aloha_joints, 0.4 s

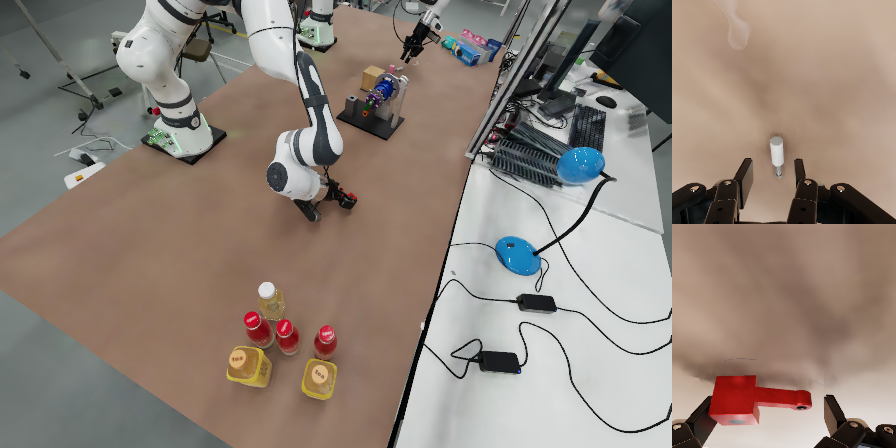R joints 26 44 -36 -114 95 116 40, 623 -472 21, 29 66 -69, -92 40 1, 90. L joints -11 28 17 -117 -30 122 -24, 510 515 57, -26 -33 -91, 78 -63 1, 39. Camera 834 -1081 767, -20 53 -83, 89 44 6
[-0.193, 0.493, 0.293, -2.037, -0.516, 2.131, -0.420, 0.43, 0.446, 0.776, -0.637, -1.986, 1.653, 2.023, 0.693, 1.00]

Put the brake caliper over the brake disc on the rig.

[-0.193, 0.493, 0.293, -2.038, -0.515, 2.131, -0.420, 0.42, 0.458, 0.789, -0.635, -1.980, 1.666, 2.055, 0.693, 1.00]
